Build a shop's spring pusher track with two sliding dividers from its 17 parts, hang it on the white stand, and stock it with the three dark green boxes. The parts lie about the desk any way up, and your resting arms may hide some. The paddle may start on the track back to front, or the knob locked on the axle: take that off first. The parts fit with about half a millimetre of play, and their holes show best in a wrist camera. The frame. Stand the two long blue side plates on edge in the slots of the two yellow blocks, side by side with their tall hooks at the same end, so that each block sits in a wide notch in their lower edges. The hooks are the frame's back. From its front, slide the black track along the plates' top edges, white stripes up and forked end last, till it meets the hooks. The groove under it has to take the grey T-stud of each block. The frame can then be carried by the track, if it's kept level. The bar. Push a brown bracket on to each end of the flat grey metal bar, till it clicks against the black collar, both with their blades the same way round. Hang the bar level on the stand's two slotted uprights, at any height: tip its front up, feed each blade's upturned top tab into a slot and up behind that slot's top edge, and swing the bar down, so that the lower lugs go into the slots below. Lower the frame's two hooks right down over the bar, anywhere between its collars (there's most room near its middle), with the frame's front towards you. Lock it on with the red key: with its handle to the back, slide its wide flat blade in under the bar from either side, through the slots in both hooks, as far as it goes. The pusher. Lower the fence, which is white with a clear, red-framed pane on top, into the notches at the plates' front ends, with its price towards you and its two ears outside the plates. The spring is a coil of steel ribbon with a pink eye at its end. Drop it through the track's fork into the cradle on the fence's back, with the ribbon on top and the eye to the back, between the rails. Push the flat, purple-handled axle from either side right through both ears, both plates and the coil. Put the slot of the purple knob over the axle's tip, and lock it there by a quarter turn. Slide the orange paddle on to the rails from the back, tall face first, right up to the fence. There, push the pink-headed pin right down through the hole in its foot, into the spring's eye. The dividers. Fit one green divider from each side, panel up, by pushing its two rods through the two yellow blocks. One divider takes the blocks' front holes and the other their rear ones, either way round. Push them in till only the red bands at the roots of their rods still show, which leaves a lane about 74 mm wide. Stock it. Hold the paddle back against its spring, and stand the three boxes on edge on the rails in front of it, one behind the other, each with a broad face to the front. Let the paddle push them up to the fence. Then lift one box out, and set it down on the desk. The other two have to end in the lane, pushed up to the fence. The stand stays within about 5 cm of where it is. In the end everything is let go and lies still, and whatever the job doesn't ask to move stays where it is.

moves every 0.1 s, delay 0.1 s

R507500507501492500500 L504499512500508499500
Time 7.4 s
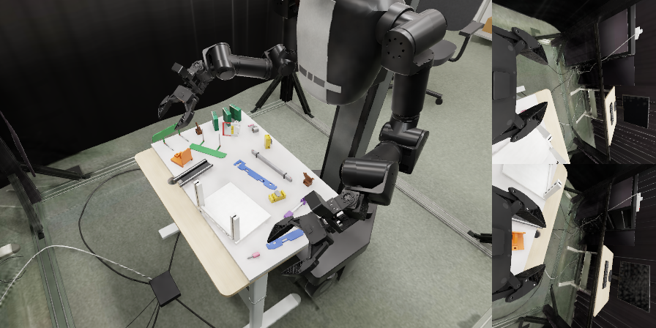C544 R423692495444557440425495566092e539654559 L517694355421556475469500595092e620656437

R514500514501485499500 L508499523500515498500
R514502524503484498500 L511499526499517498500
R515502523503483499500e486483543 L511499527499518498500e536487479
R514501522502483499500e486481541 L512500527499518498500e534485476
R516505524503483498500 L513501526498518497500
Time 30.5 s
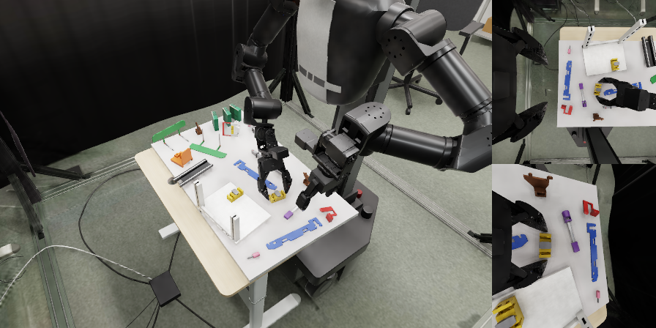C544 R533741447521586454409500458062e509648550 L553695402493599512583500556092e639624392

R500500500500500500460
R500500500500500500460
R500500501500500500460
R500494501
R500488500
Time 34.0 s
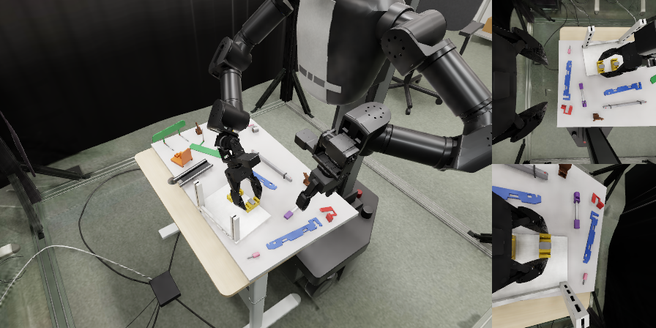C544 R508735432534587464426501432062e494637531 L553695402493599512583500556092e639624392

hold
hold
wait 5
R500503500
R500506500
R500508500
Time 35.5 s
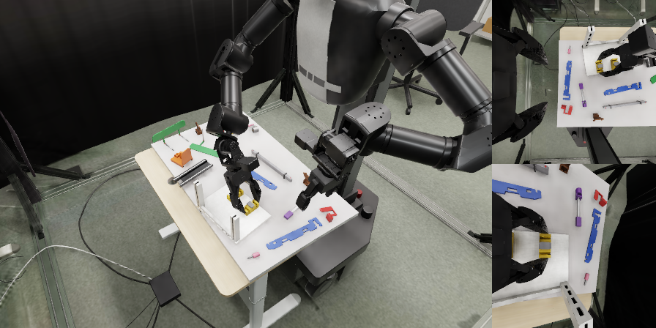C544 R507738431534587464427500432062e495638528 L553695402493599512583500556092e639624392

hold
hold
R501501500500499500514
R501501500500499500514
R500501501500500500512
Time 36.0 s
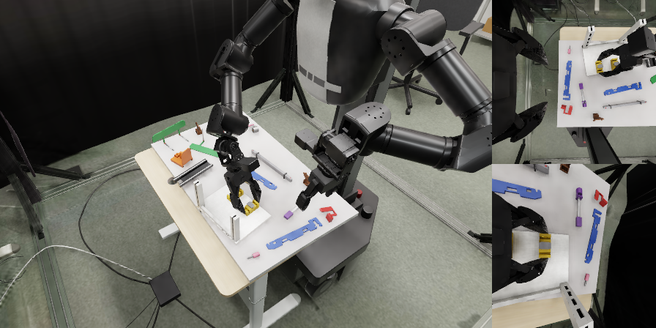C544 R508738431534587464427500431069e495638528 L553695402493599512583500556092e639624392

R499500501500500500505
hold
hold
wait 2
R495489506
R491477510
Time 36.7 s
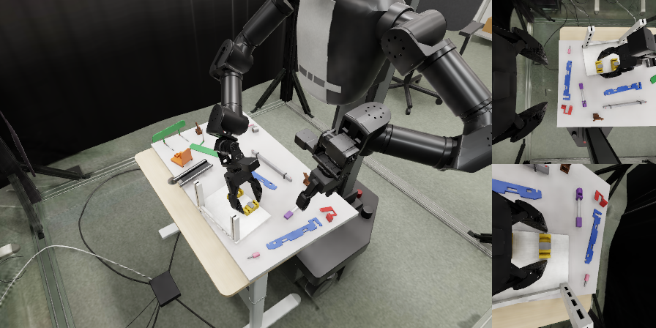C544 R508737433535587465428501431075e493637531 L553695402493599512583500556092e639624392

R489471520
R492469529
R496480535499499500495
R501490535499498500495
R504496537
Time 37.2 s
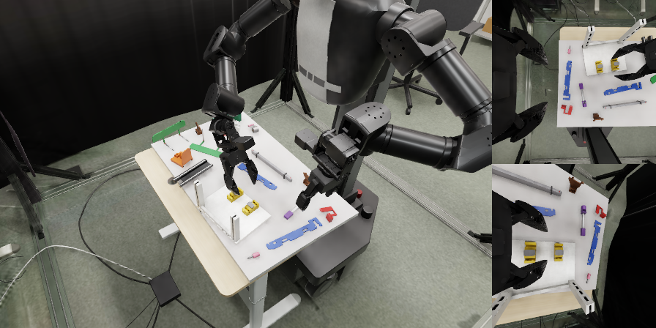C544 R504726447534587464428499430071e488632546 L553695402493599512583500556092e639624392

R503498522
R503500522500499500477
R504499529499498500477
R502502539500499500483
R503502524501500499494e505497521
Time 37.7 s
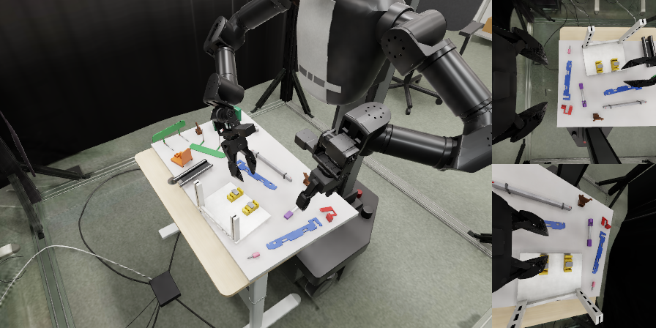C544 R504725460535587464430499429051e487629558 L553695402493599512583500556092e639624392

R503505523501499499500e506499518
R503506528
R501509535500499500500
R502506522
R502510516
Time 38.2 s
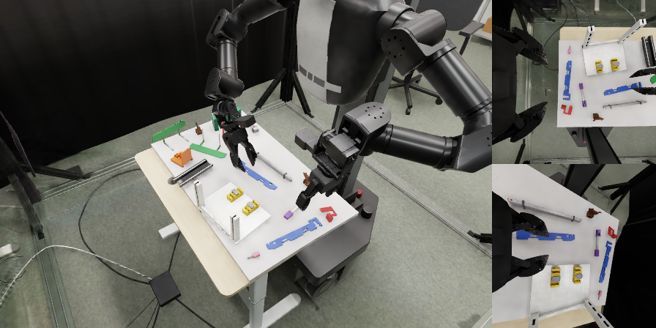C544 R505728475536587465431499427048e489626570 L553695402493599512583500556092e639624392

R502512514
R501514516
R501511513
R501509510
R500508509501499500500
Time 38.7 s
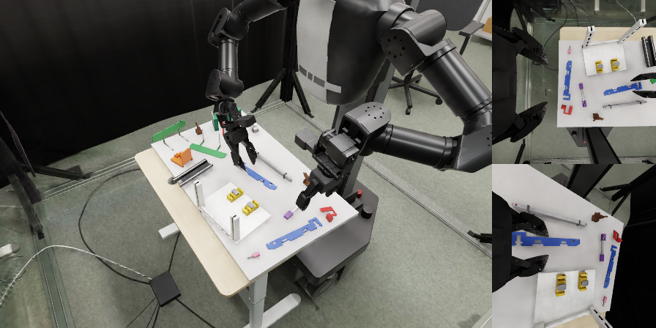C544 R506732479536586465431499427048e490625572 L553695402493599512583500556092e639624392

R500507507
R501506506
R501506506
R501506507
R500505506
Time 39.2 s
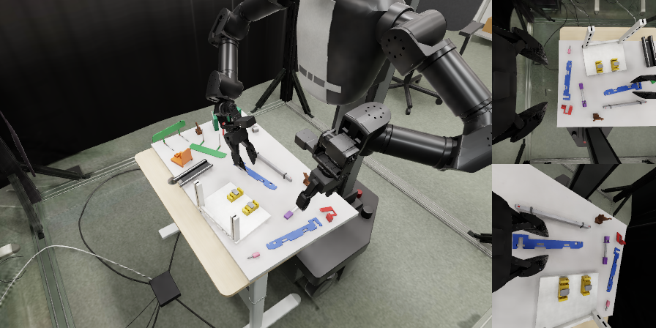C544 R506735483537586465432499426048e491626573 L553695402493599512583500556092e639624392

R501503503
R501501501
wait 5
R503509499
R506516497
R508517496
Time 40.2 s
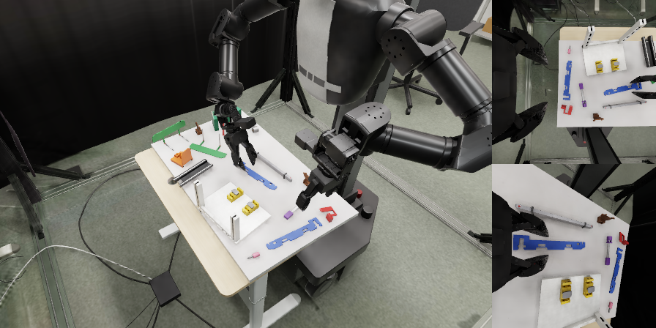C544 R506737483536587466432499427048e491627572 L553695402493599512583500556092e639624392

R507514495
R504508497500500500460
R502502498500500500460
R500500499500500500462
R499501500500500500473
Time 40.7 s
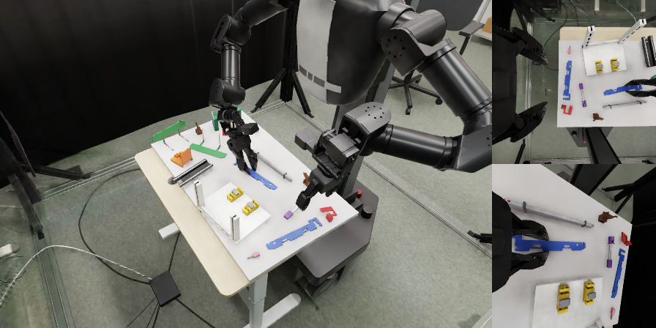C544 R508742481537587466432500427028e493630570 L553695402493599512583500556092e639624392

R499501500500500500473
R499501500500500501473
R499494500
R500488500
R500479499
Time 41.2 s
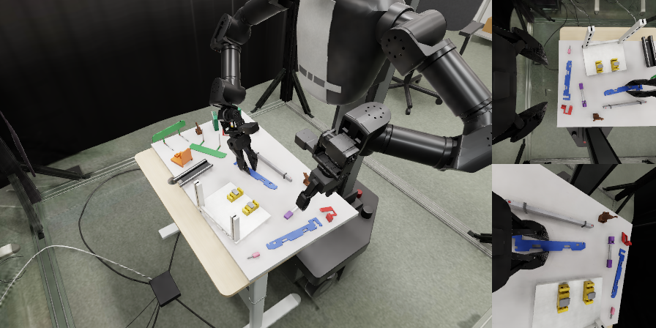C544 R509740482536587466432499427028e492629571 L553695402493599512583500556092e639624392

R498473497
R497482496
R498493497
R499498499
hold
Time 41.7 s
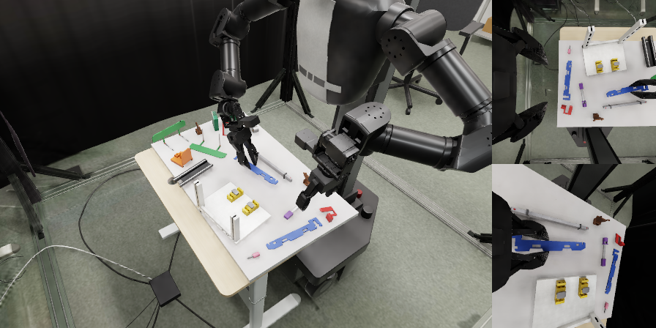C544 R509733482536587466432499426028e491626573 L553695402493599512583500556092e639624392

hold
hold
R498499499
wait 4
R501496496499508498490 L497500507500506505500
R503492492498515496490 L494499514499512510500
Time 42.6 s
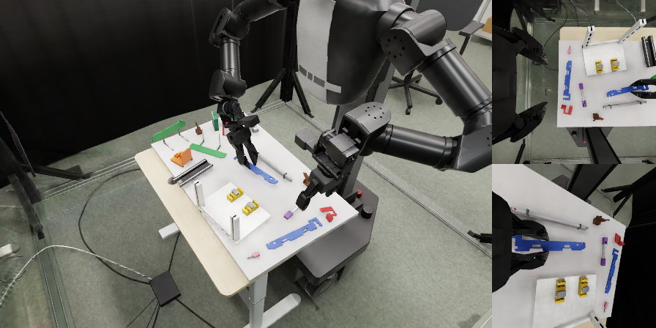C544 R508733481535587465430499428028e491626574 L553695402491599512584501554092e640623392

R507490491498517496490 L495499518499514512500
R508490491498518496490 L495499518500514512500
R508489490497518495490 L497500518499514511500
R507490491498517495490 L496500517498513511500
R507490492498517495490 L496500518498513511500
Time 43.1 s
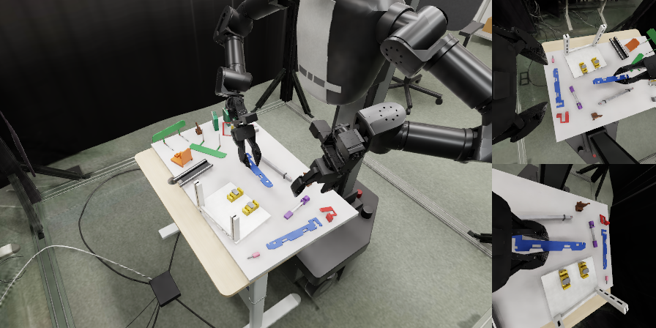C544 R510727475527582450410503457028e495626579 L548694412471594514593524529092e649615393

R507489491497517494490 L496500518498514511500
R507490492496517494490 L496500518497514511500
R506490491496517494490 L496501516496513511500
R507490491496517492490 L497502517495512511500
R506489491496517492490e517506510 L497502517495512511500
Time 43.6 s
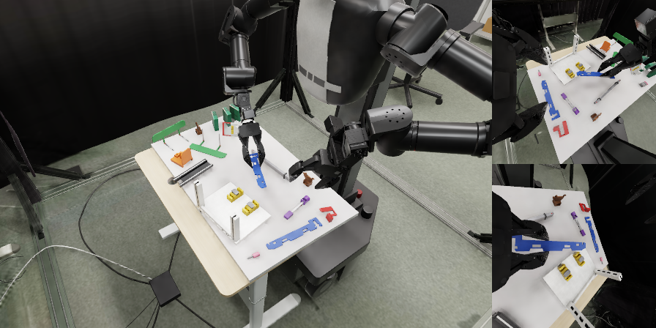C544 R512721470518576437402513488028e501627584 L544693420454587517588547504092e653608392

R506490492496516493490e518507510 L497502519495513512500
R508490490495516492490 L497503518494512512500
R508490490494516491490 L498503519494511511460
R508490490494516491490 L497502520494511511460
R508490491494515491490 L496502520494511511460
